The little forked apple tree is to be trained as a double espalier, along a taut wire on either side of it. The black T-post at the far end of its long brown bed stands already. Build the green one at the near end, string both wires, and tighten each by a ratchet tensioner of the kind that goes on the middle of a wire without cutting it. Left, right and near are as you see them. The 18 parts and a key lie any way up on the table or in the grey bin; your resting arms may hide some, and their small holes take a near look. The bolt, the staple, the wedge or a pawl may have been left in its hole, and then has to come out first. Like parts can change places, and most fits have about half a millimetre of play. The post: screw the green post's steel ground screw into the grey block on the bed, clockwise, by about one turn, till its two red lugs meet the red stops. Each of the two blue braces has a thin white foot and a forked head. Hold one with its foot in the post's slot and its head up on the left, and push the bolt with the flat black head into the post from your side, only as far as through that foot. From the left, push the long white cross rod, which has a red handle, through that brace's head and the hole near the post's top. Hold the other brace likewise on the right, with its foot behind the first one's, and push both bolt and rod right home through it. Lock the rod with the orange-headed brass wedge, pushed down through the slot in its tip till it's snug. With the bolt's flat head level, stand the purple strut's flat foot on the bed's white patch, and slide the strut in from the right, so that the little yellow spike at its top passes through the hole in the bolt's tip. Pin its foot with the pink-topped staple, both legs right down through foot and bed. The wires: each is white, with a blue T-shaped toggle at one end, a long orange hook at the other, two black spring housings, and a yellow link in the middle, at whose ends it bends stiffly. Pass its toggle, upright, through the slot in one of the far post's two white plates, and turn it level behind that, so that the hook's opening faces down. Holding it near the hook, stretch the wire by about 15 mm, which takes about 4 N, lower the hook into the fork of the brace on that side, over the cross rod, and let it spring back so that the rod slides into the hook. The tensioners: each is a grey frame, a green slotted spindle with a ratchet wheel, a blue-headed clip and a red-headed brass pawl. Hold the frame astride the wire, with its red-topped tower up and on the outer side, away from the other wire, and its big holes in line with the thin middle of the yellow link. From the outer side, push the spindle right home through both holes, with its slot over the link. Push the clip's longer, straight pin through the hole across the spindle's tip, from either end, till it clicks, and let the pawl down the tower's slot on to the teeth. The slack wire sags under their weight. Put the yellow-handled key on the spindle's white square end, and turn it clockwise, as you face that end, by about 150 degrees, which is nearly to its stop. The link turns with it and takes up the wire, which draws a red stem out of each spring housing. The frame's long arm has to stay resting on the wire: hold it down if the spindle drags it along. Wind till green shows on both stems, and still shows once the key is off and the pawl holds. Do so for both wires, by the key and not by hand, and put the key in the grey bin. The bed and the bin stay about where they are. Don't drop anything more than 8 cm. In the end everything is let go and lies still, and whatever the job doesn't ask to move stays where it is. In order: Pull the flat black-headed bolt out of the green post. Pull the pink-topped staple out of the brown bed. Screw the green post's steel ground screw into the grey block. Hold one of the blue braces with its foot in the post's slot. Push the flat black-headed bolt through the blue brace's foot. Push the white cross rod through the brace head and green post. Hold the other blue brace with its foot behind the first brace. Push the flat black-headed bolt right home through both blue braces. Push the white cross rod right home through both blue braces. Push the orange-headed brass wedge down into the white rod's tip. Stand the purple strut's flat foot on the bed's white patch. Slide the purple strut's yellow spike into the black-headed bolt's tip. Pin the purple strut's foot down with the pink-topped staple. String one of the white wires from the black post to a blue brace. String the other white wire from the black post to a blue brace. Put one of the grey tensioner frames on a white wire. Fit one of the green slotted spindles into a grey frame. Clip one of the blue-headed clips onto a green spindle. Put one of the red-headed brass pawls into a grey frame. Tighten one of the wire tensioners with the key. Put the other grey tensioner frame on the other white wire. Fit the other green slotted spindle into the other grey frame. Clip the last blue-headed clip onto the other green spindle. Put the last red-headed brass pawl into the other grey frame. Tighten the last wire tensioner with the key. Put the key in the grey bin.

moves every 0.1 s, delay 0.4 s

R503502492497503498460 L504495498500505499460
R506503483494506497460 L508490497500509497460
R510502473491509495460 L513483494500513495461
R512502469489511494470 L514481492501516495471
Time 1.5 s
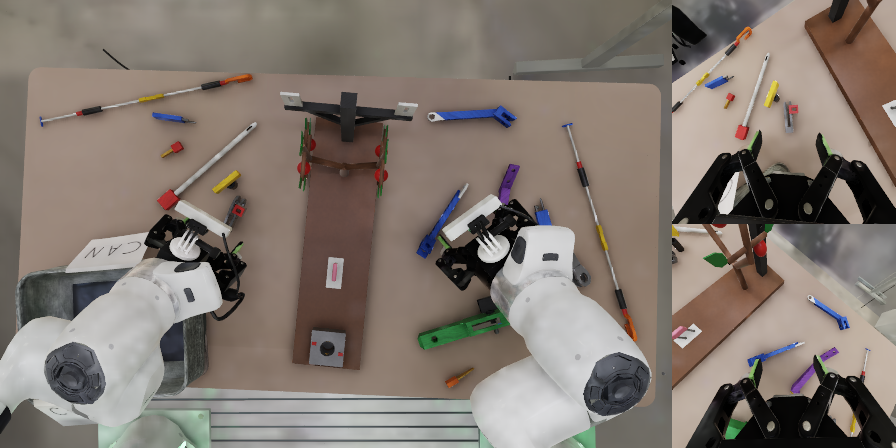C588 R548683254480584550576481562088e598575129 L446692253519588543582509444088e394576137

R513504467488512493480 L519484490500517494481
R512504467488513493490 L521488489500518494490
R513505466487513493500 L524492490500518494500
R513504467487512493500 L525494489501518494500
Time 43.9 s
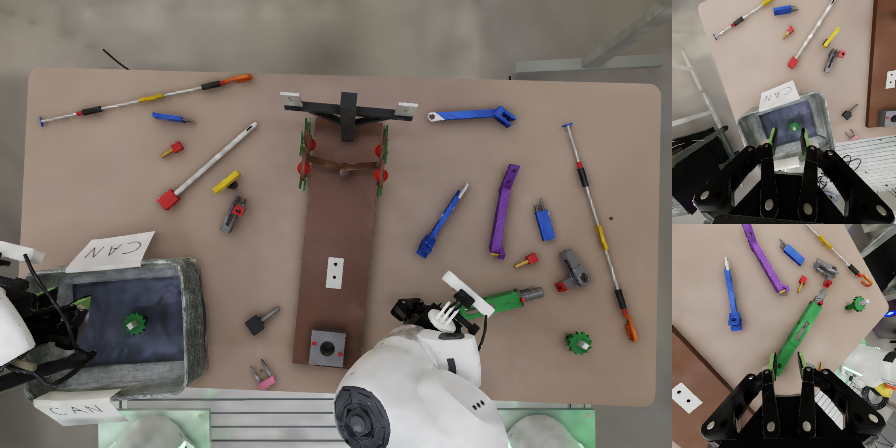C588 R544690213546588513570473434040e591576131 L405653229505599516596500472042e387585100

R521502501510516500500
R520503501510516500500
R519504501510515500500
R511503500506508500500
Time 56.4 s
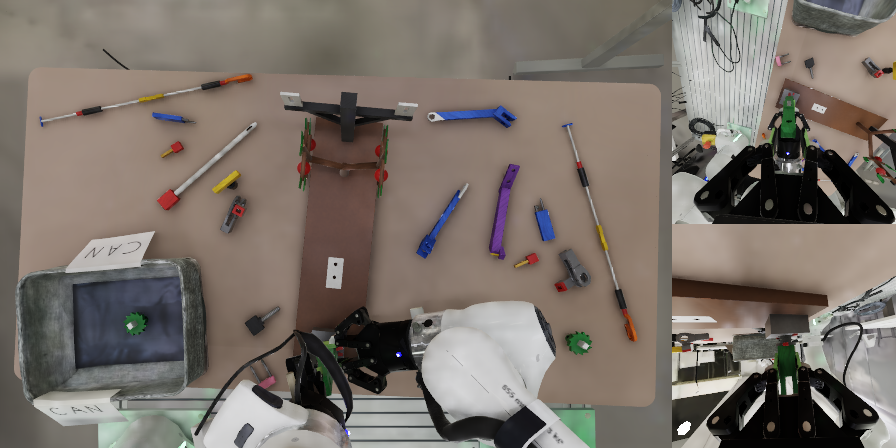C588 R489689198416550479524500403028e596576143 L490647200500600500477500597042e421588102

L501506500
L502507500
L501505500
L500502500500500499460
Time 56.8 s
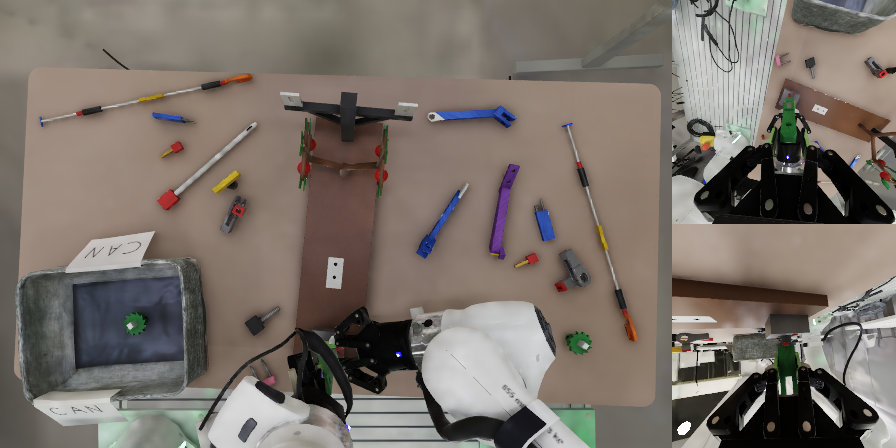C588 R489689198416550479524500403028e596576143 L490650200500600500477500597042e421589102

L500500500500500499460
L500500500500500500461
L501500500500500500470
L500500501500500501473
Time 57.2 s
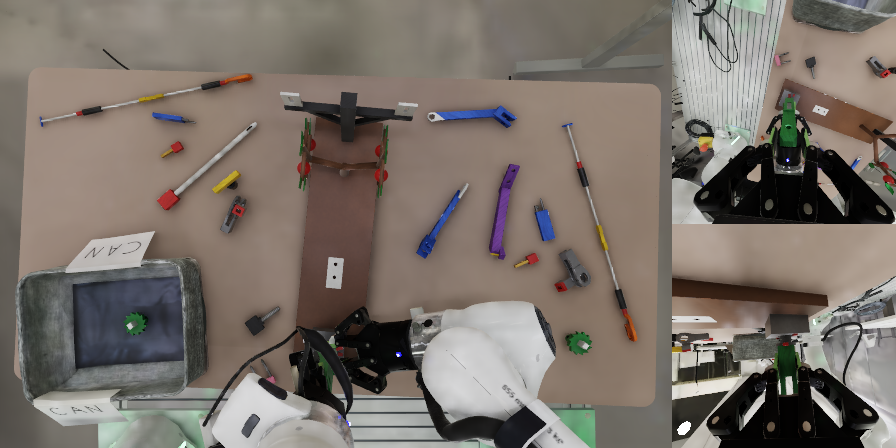C588 R489689198416550479524500403028e596576143 L490652200501600500477500597035e421589101

L500500501500500501473
L500500501500500500473
hold
hold
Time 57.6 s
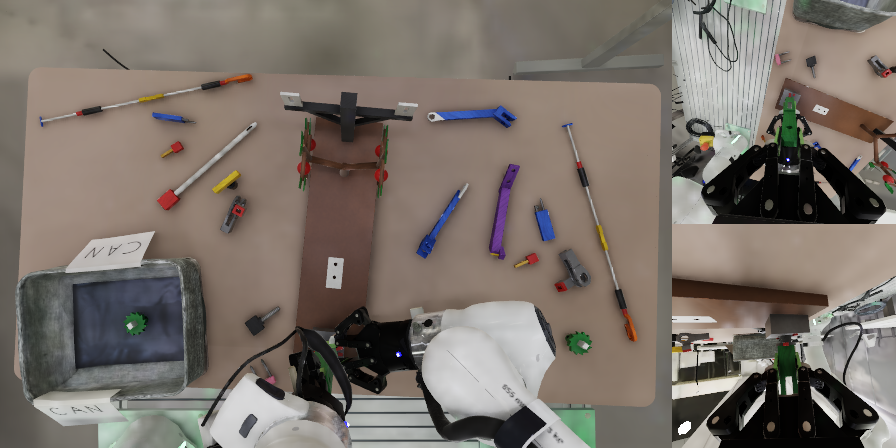C588 R489689198416550479524500403028e596576143 L490652200501600500477500597027e421589101

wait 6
R500501499500500500514
R500501499500500500513
R500501499500500500513
R500498501500500501506
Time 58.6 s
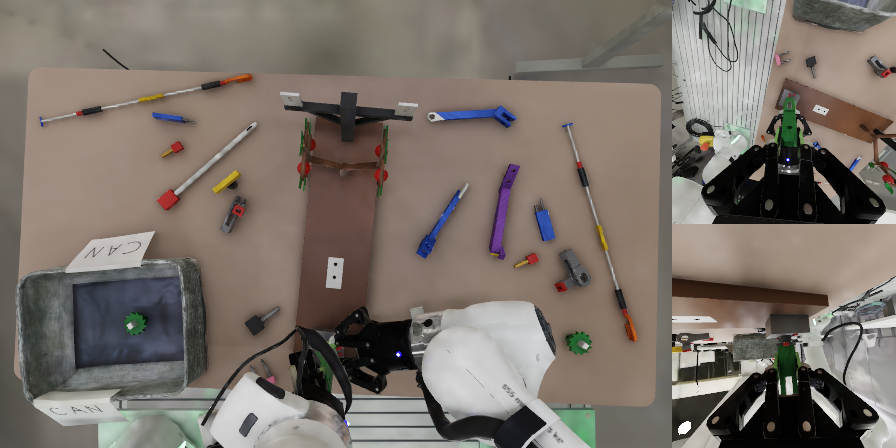C588 R489689198416550479524500403028e595576143 L490652200501600500477500597027e421589101

R500496502
R501497500
hold
hold
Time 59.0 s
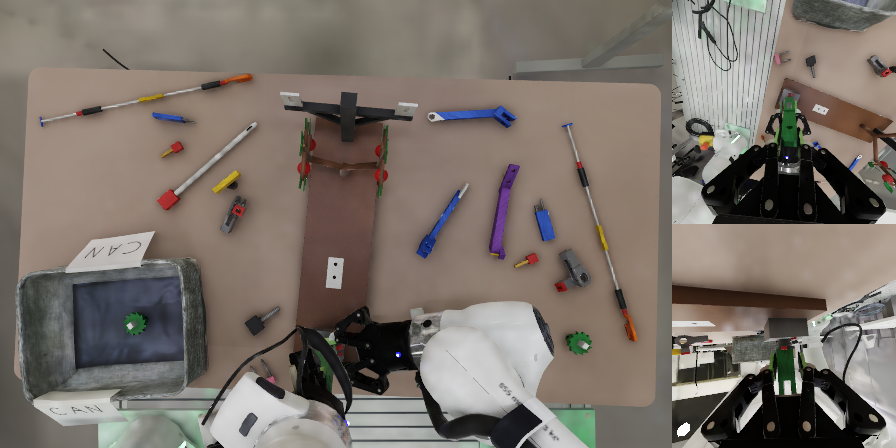C588 R489690197416550479524500403041e595576143 L490652200501600500477500597027e421589101

hold
hold
hold
R504497502
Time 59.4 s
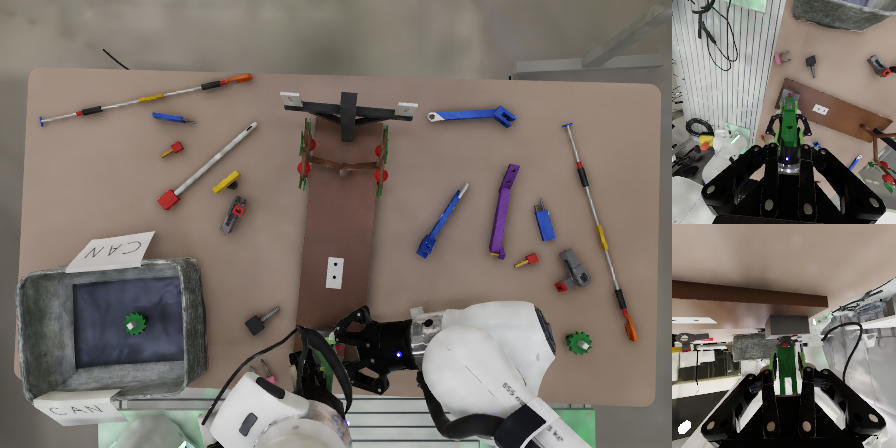C588 R490689198416549479524500403041e596576143 L490652200501600500477500597027e421589101

R509495503
R515490504
R518489504
R518488504
R517489505
R510494502
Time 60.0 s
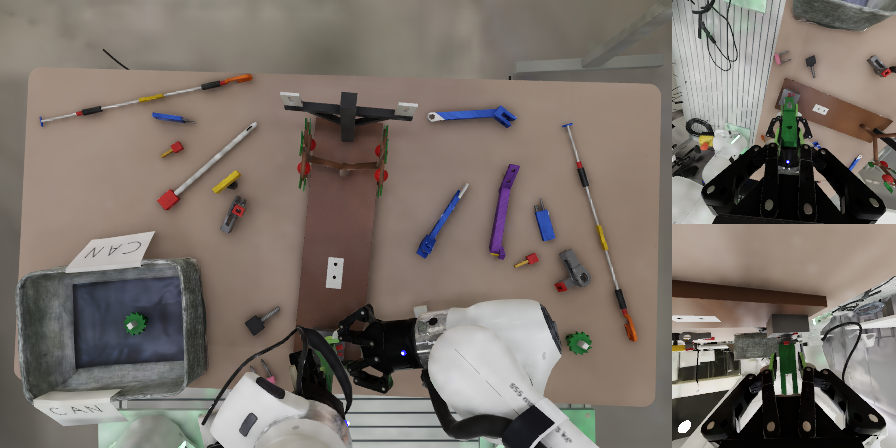C588 R493687199416549479524500403041e598576141 L490652200501600500477500597027e421589101

R503498500
R499502499
hold
hold
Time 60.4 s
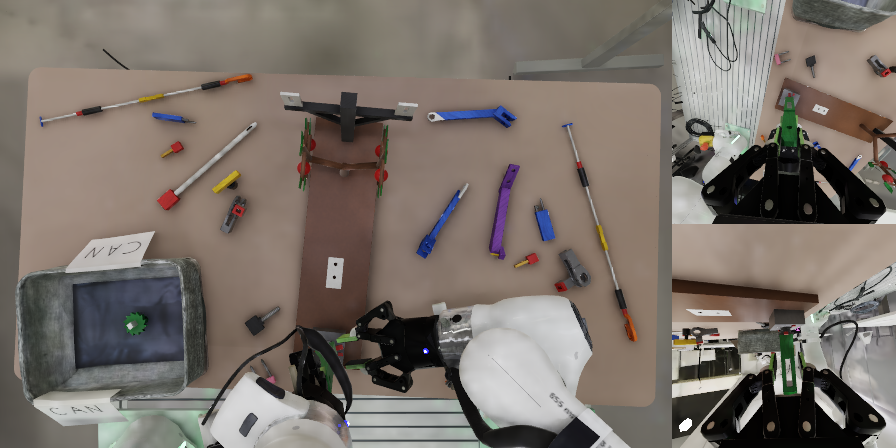C588 R499683200415549479524500403041e604575138 L490652200501600500477500597027e421589101

hold
hold
hold
hold
hold
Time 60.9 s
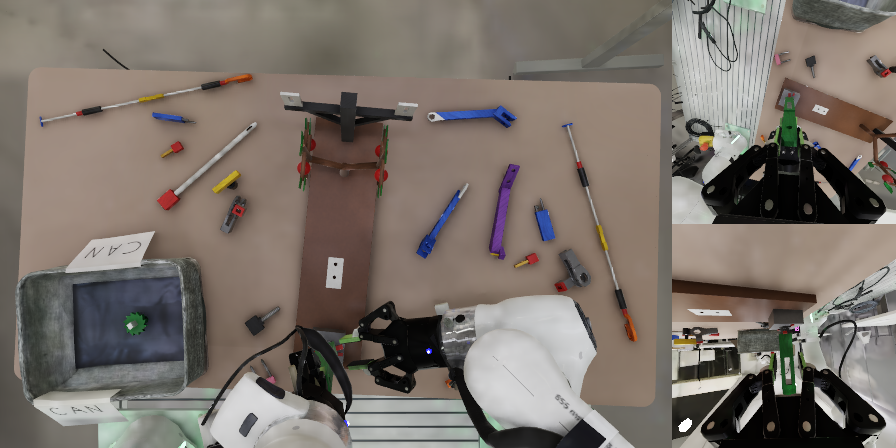C588 R499683200416549479524500403041e605575138 L490652200501600500477500597027e421589101

L500501499500522500490
L500501499500544500490
L501501501500550500490
L500501501500550499490
L500501501501550500490
L500501500501550500490
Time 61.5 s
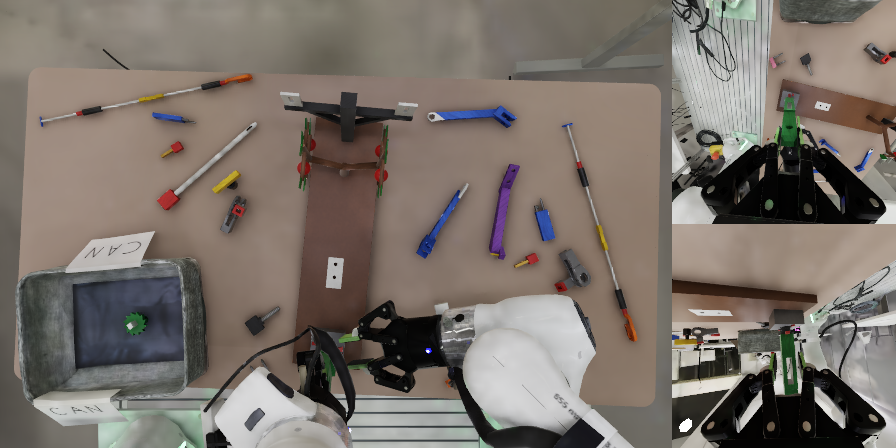C588 R499683200416549479524500403041e604575138 L490652199500600500510500599027e418587103

L500501501500550500490
L499501502499550499490
L499501501500550499490
L500501500501550500490
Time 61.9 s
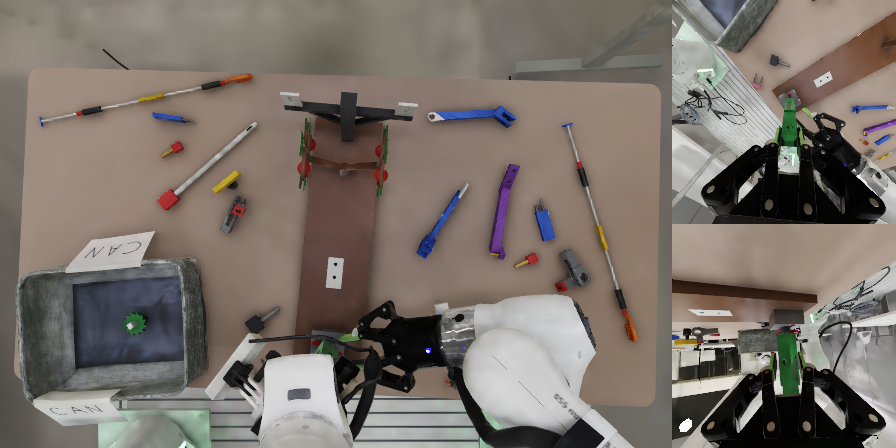C588 R499683200416549479524500403041e604575138 L491652199500600500577500564027e411582110

L500501500501550500490
L500501502500550500490
L499501503499550499490
L499501502500550499490
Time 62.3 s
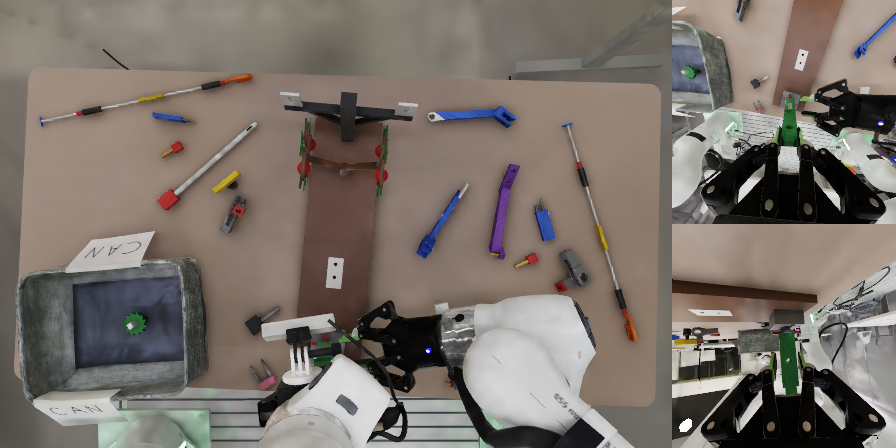C588 R499683200416549479524500403041e604575138 L490653199500600500600500493027e405579116

L500501501501550499490
L500501501501550500490
L500501502500550500490
L500501503500550499490
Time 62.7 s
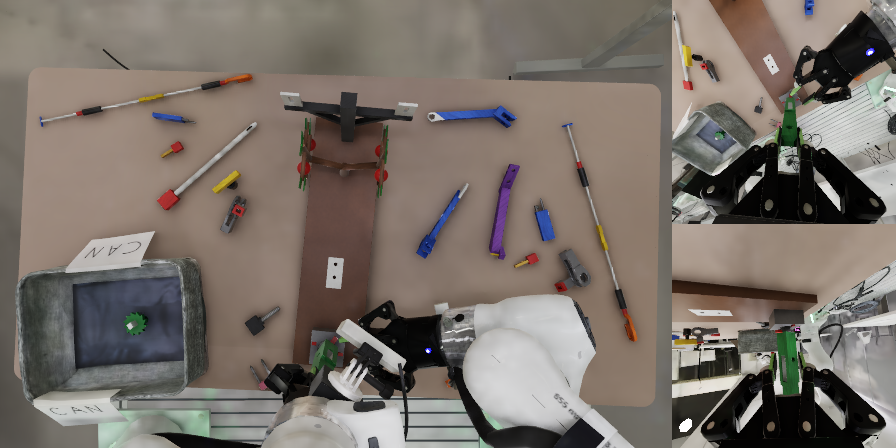C588 R499683200416549479524500403041e604575138 L490653200500600499567500425027e401578120

L500501503500550499490
L501501501500550499490
L501501501500550499490
L501501501500550499490
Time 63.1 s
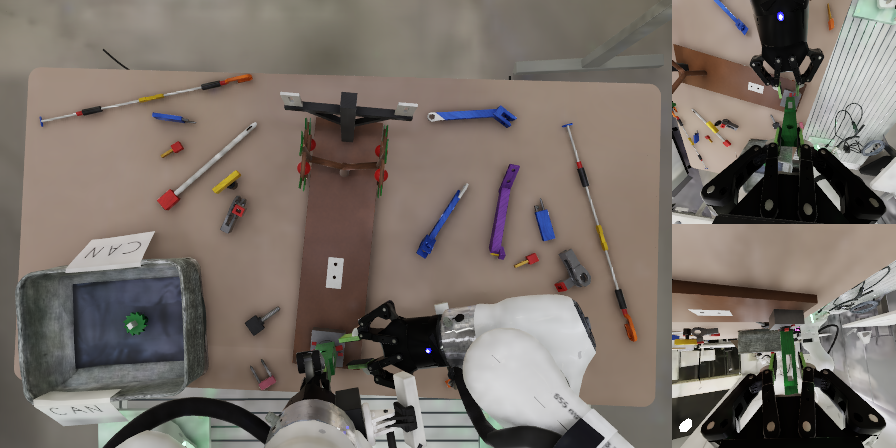C588 R499683200416549479524500403041e604575138 L490653200499600500496500400027e398577123

L500501501500549499490
L501501501500550500490
L500501501500550500490
L500501501500550499490
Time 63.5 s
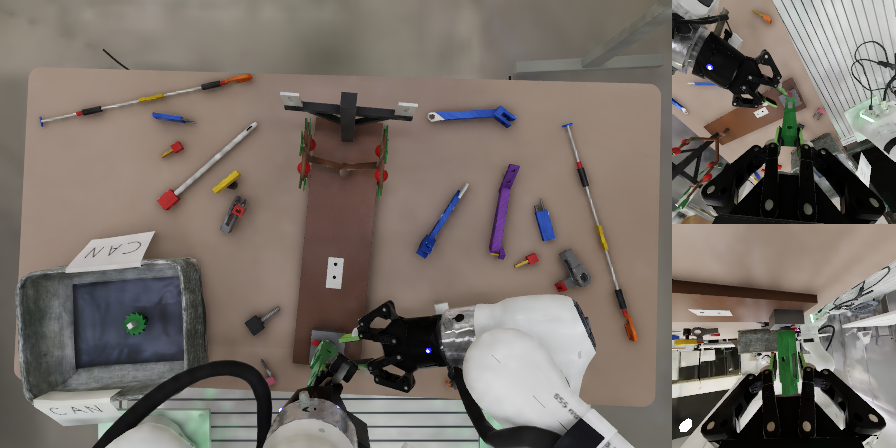C588 R499683200416549479524500403041e604575138 L491654200500600500421500439027e396576126

L500500501500528499516
L500500502500506499516
L501500501500500500516
L501499501500500500510
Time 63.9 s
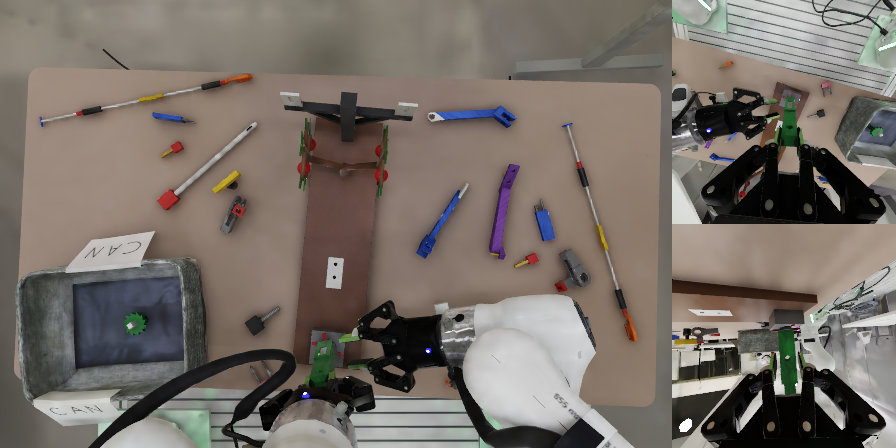C588 R499683200416549479524500403041e604575138 L491654200500600501400500501027e394576128

L501498501
L502498501
hold
hold
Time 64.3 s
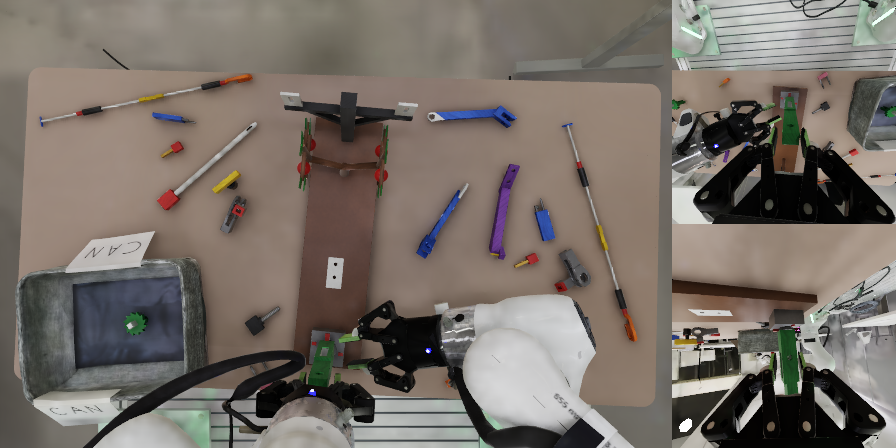C588 R499683200416549479524500403041e604575138 L490655200500600500400500506043e393576128

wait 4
L500500500500477500500
L500500500500455500500
L501500499500449500500
L500500498500449500500
L499499499500449500500
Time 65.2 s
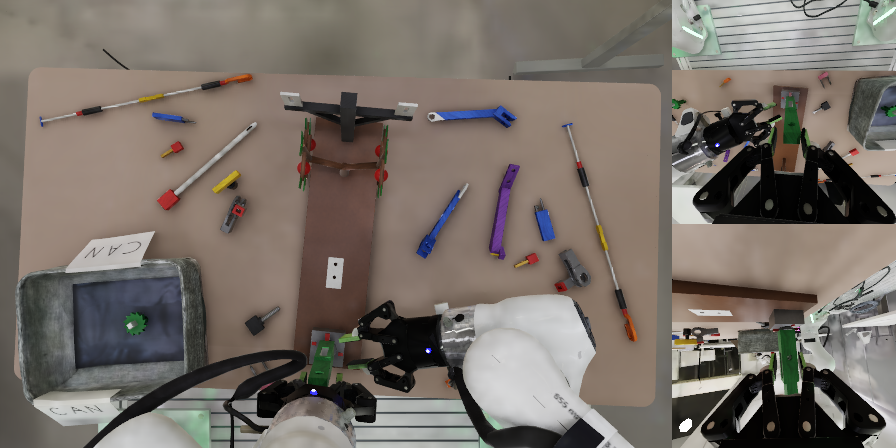C588 R499683200416549479524500403041e604575138 L490654200500600500400500492043e394576128

L499499498500449500500
L500499498500450500500
L500500498500449500500
L500499499500449500500
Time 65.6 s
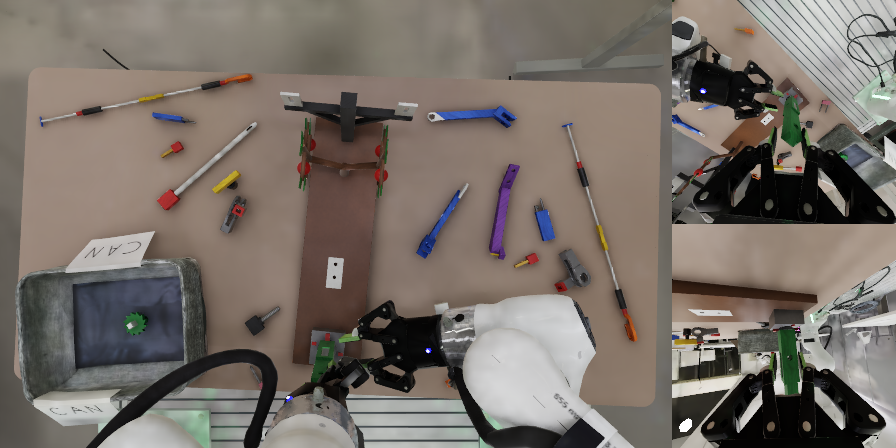C588 R499683200416549479524500403041e604575138 L490654200500600500436500423043e396576127

L499499499500449500500
L499499498500449500500
L499500498500449500500
L500500498500449500500
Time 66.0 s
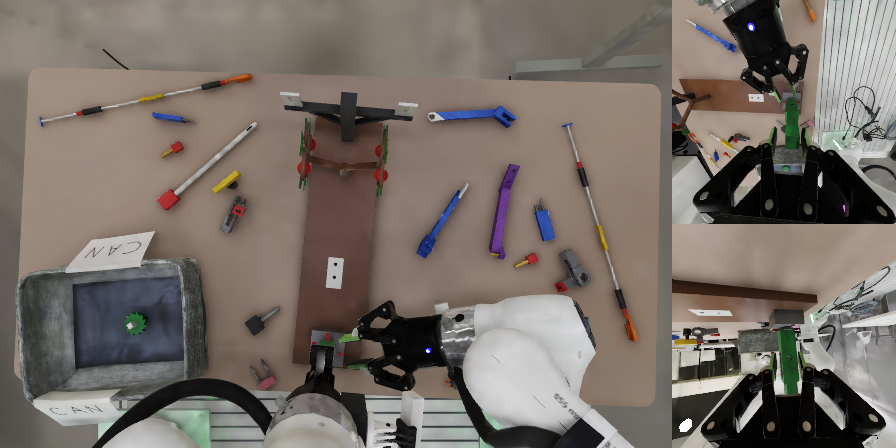C588 R499683200416549479524500403041e604575138 L490654200500600500508500400043e398577124

L500500499500449500500
L500499499499450500500
L499499498499450500500
L499499498500472500460
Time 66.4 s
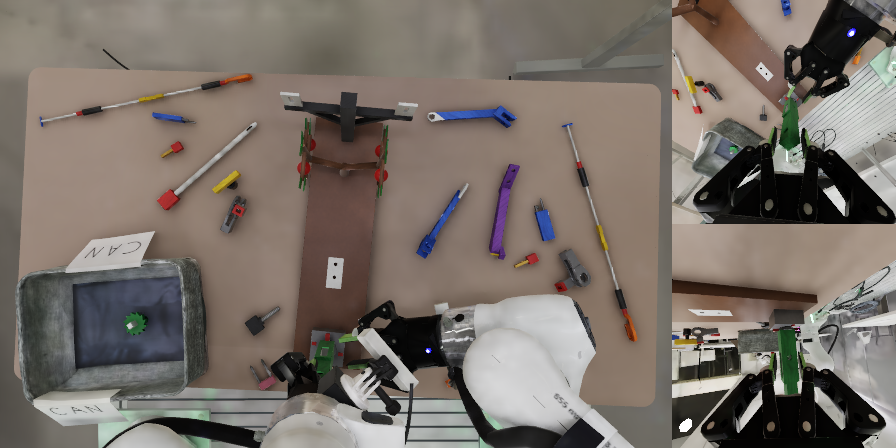C588 R499683200416549479524500403041e604575138 L490654200500600500583500444043e400577122

L500500498501494500460
L500500499500500500460
L499501500500499500469
L499501500500500500473
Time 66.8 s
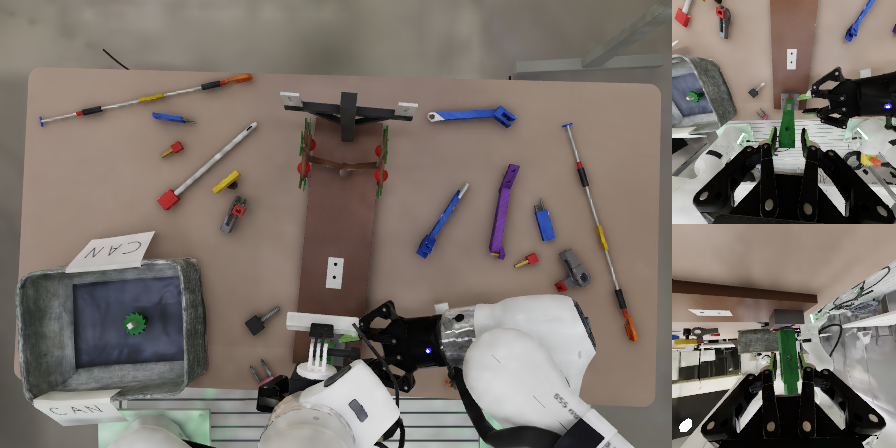C588 R499683200416549479524500403041e604575138 L490654200500600500600500494041e402578120

L499501500500500500473
L499501500500500500473
hold
hold
